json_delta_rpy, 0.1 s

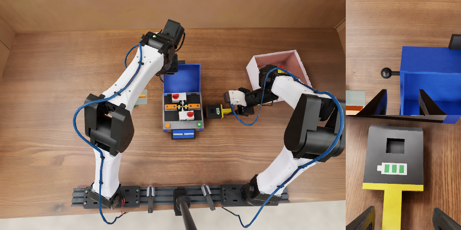R 337 -211 27, 1 58 -81, 100 5 4, 56. L 465 60 125, 32 4 -94, 4 -100 -3, 31. Camera 63 31 787, 31 -1 -95, -1 -100 0

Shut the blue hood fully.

{"right": {"position": {"x": -0.3, "y": 0.3, "z": -0.3}, "rotation": {"roll": 0.2, "pitch": 0.2, "yaw": 0.0}, "grip": 0.59}, "left": {"position": {"x": 0.5, "y": 0.4, "z": 0.7}, "rotation": {"roll": 0.0, "pitch": -0.2, "yaw": 0.0}, "grip": 0.32}}
